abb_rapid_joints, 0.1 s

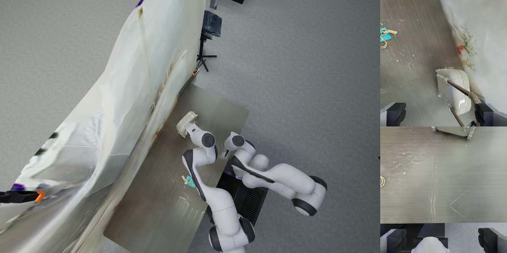R joints -8 -56 -9 -169 -6 113 35, 250 -289 299, 0 2 -100, 0 -100 -2, 78. L joints -9 10 -38 -93 16 117 -73, 498 -215 471, 31 -10 -95, 88 -36 32, 78. Camera 444 -54 1485, 10 -20 -97, -89 -46 0
T_ROB_R: MoveAbsJ [-7.5,-55.9,-8.8,-168.5,-6.3,112.9,34.9], vmax, fine, tool0;
T_ROB_R: g_MoveTo 78.0;
T_ROB_L: MoveAbsJ [-8.8,9.6,-37.5,-93.2,16.0,116.9,-73.5], vmax, fine, tool0;
T_ROB_L: g_MoveTo 77.8;

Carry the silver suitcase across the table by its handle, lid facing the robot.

T_ROB_L: MoveAbsJ [-15.4,20.6,-37.0,-79.5,23.6,110.9,-82.5], vmax, fine, tool0;
T_ROB_L: g_MoveTo 78.0;
